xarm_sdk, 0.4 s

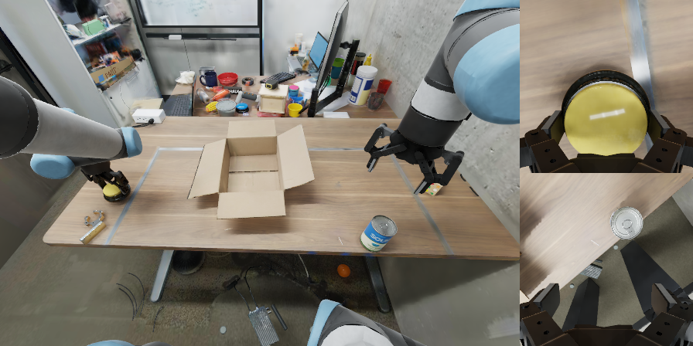R 326 -247 304, -4 2 -100, -67 -75 1, 85. L 501 554 43, 0 0 -100, -21 -98 0, 76. Camera 21 19 637, 69 2 -72, 2 -100 -1
right.set_servo_cartesian([325.9, -247.3, 303.7, 179.2, 2.4, -41.8])
right.set_gripper_position(849)
left.set_servo_cartesian([501.2, 554.0, 43.2, -179.9, 0.3, -11.8])
left.set_gripper_position(756)

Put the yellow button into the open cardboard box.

right.set_servo_cartesian([325.8, -247.2, 303.6, 179.2, 2.5, -41.8])
left.set_servo_cartesian([511.1, 481.5, 166.2, -179.9, 0.3, -20.7])
left.set_gripper_position(353)
